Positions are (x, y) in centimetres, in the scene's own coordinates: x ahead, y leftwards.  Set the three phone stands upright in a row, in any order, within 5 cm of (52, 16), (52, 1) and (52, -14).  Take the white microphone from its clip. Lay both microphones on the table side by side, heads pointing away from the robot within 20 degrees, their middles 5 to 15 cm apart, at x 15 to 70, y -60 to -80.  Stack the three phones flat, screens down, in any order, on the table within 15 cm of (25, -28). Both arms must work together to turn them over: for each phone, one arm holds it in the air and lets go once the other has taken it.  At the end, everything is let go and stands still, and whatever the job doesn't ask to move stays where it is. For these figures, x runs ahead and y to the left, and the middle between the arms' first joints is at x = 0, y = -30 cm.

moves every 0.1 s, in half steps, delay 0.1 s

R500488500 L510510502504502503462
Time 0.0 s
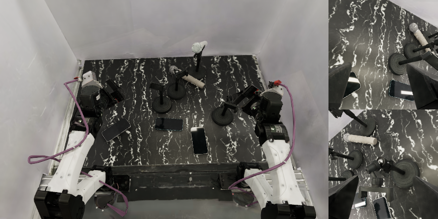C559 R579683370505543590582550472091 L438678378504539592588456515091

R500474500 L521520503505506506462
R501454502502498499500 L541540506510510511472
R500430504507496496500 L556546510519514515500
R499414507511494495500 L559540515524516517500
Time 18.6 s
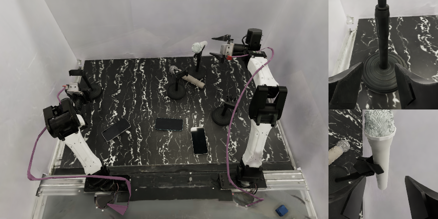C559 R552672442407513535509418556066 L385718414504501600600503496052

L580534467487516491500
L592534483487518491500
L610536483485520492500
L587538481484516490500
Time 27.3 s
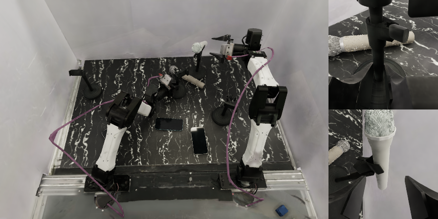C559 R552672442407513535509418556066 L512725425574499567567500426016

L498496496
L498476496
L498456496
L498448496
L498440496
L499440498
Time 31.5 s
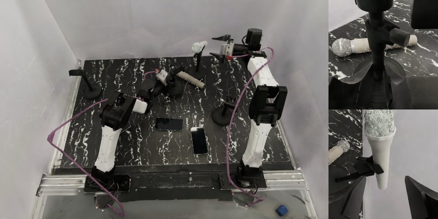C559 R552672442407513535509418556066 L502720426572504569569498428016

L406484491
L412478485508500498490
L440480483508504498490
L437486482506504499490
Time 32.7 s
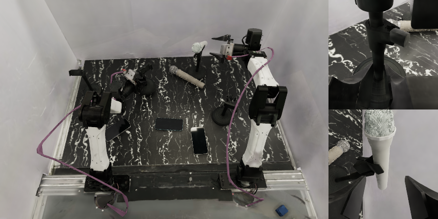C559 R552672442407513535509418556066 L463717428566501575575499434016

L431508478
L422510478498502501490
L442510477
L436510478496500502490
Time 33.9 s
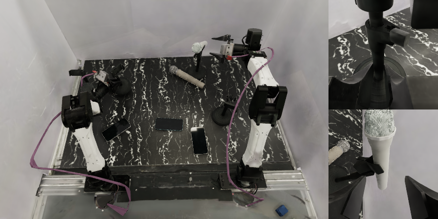C559 R552672442407513535509418556066 L429715427561499579579501439016

L476544492493502499490
L482554491490502498490
L491558491489502496490
L497566490487504497490
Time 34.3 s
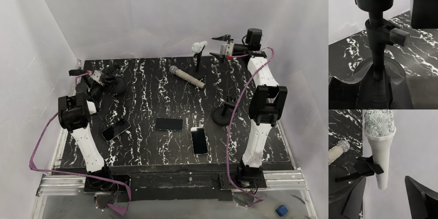C559 R552672442407513535509418556066 L425714427561497579579504439016

L498572492487502495490
L500572491487502495490
L498574492487500495490
L500570491487500495490
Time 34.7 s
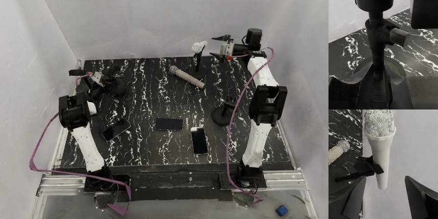C559 R552672442407513535509418556066 L425717427562497579579504438016

L498568492487500495490
L498562492487500495490
L500558491487500495490
L500554491487500495490
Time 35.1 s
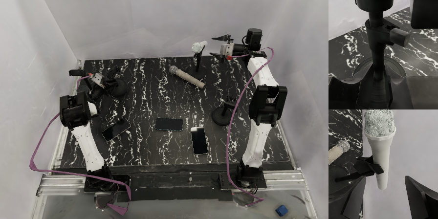C559 R552672442407513535509418556066 L425719427562497579579504438016

L499552489487500495490
L499554489485500496490
L499556489485500496490
L500552491485500496490
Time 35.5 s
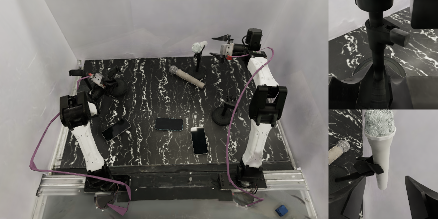C559 R552672442407513535509418556066 L425720427562497579579503438016

L500542491487500495490
L501526493492500497490
L502512495
L502510495
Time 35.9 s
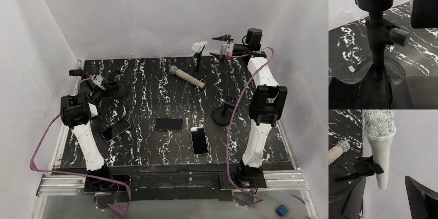C559 R552672442407513535509418556066 L425724427561499579579501439016

L502510495
L502510495
L502510495
L502510495
L502510495
L502510495
L500510496
L501510497
L501510497
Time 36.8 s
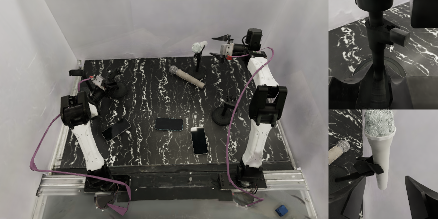C559 R552672442407513535509418556066 L425724426561499579579501439016

L501510497
L501506497495500498537
L501500497495500498537
L493500486495500498533
L482496478
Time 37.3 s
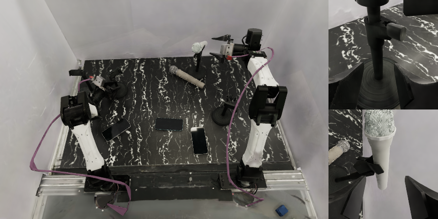C559 R552672442407513535509418556066 L425725426562500579579500438052

L469492455
L457482441
L463468449505504502500
L502454454511508504500
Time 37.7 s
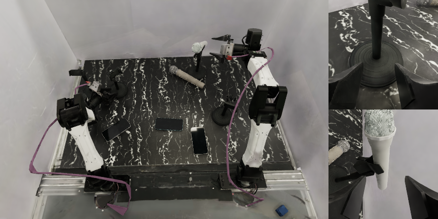C559 R552672442407513535509418556066 L418729416560504580580493440052

L541450457513514505500
L581456460511518504500
L599458471511518504500
L606458483510516502500
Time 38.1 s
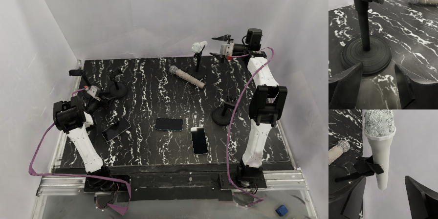C559 R552672442407513535509418556066 L425727409564503576576495436052

L579464492510510502500
L570464497509506500500
L565466497507504501500
L579466492506504499500
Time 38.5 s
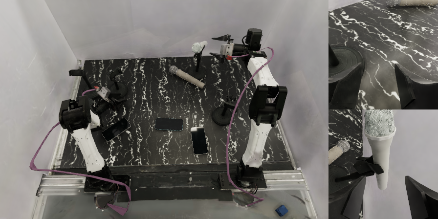C559 R552672442407513535509418556066 L438726406571502571571495430052

L570464497507504501500
L571466498507504501500
L568468498506502499500
L580470494506502499500
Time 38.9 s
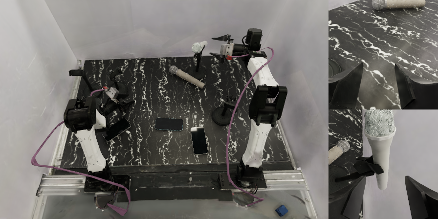C559 R552672442407513535509418556066 L450724403575502567567496426052

L570470497506502499500
L570470497506502499500
L566468498508500498500
L580470494505502497500
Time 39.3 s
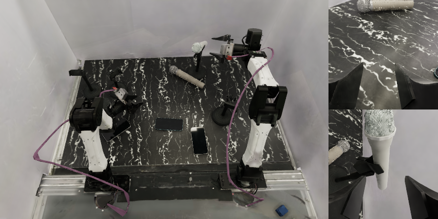C559 R552672442407513535509418556066 L462724400578503563563495422052

L570472497505502497500
L570474497507502496500
L569476499507500496500
L581478496507502496500
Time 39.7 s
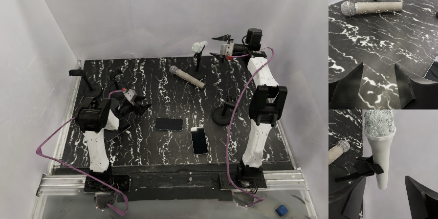C559 R552672442407513535509418556066 L473723398581502559559495419052

L572482496505502497500
L571486498505502497500
L571488503505500497500
L582492504504502496500
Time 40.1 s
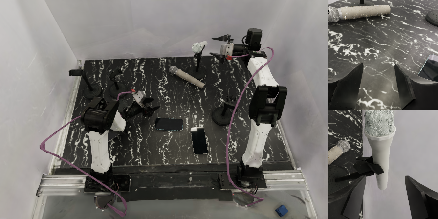C559 R552672442407513535509418556066 L485723394584502555555496417052

L573492504
L574498506503502496500
L572498506503500496500
L588496506503502496500
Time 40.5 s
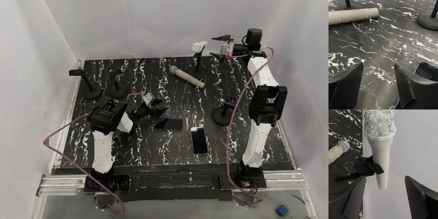C559 R552672442407513535509418556066 L496724392586501551551496414052

L577498502
L576502500499502498500
L574506501499502498500
L588508501496504497500
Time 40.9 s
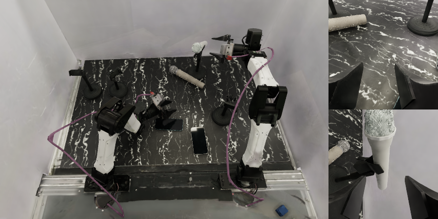C559 R552672442407513535509418556066 L508724390589500546546498411052

L575508498
L576508496495508498500
L576506496496510497500
L591506495496514497500
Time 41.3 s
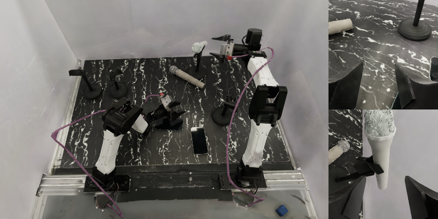C559 R552672442407513535509418556066 L519724388591499541540497409052

L580506489497512499500
L581508484496516500500
L581508484495518498500
L596508486495522498500
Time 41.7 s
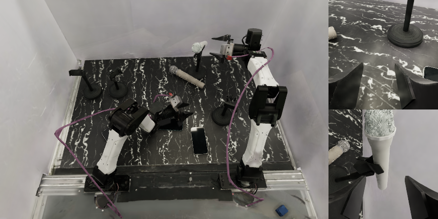C559 R552672442407513535509418556066 L531725385594498533533497406052

L581508482495520498500
L578510477494520501500
L569508477494520501500
L570506483496518500500
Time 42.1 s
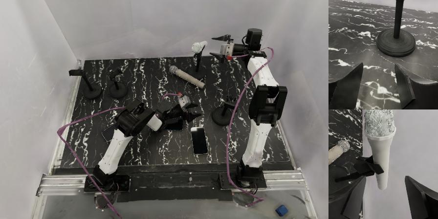C559 R552672442407513535509418556066 L541726383597497524524496403052

L563506482496518500500
L555508480494516501500
L547508483494512501500
L540506487496510500500
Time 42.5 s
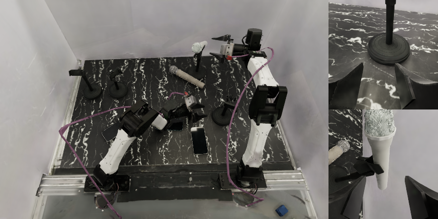C559 R552672442407513535509418556066 L548726381599497517517495402052

L538504488496508500500
L536504487496508500500
L535502489496508502500
L537502488498508501500
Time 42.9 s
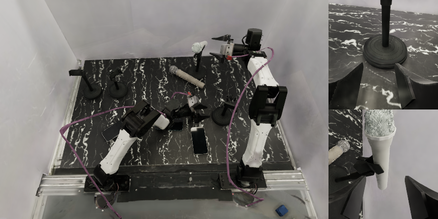C559 R552672442407513535509418556066 L551727380599497514514494401052

L530502489498508501500
L525504492497506499500
L521504492
L519502493
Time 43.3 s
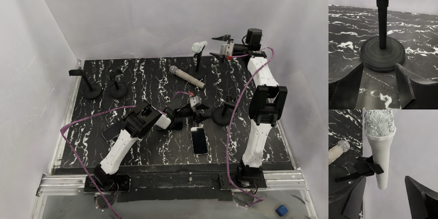C559 R552672442407513535509418556066 L553727380599497512511494401052

L517498494
L518496496
L515498495
L511502495
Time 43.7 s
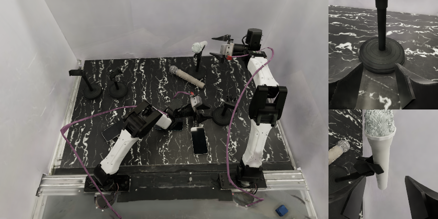C559 R552672442407513535509418556066 L555726380599496511510494401052

L504506498
L501504502
L497500504
L497498504
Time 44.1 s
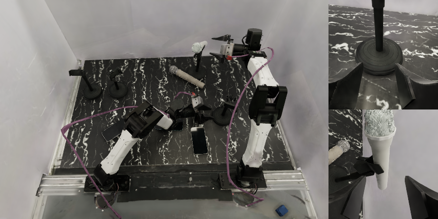C559 R552672442407513535509418556066 L556727379599497510510492401052

L497496504
L497496504
L497496504
L497496504
L499496503
L499496503
L499498503
L509496504
L518496505
L546494506
L568500506
L587510504
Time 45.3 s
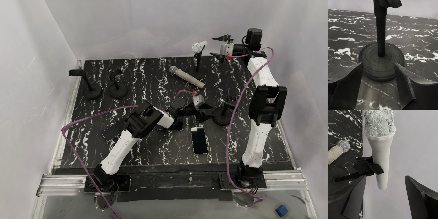C559 R552672442407513535509418556066 L560724381599494510509495401052

L589520498496500506500
L562524498495498507500
L541526502495496507500
L528524506495496507500
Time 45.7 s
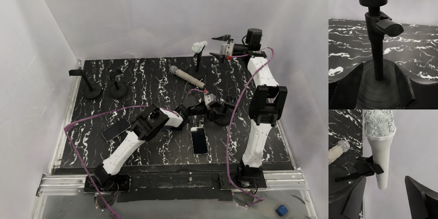C559 R552672442407513535509418556066 L572724380600495508508494400052

L520520508496496506500
L513516503498498505500
L507514496498498505460
L506512495499498503460
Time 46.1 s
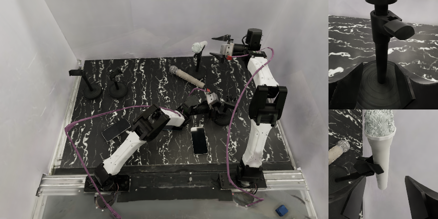C559 R552672442407513535509418556066 L573725382599497510509492401041

L506510495501498502460
L505508497501498502486
L505508497501498502486
L505508497501498502486
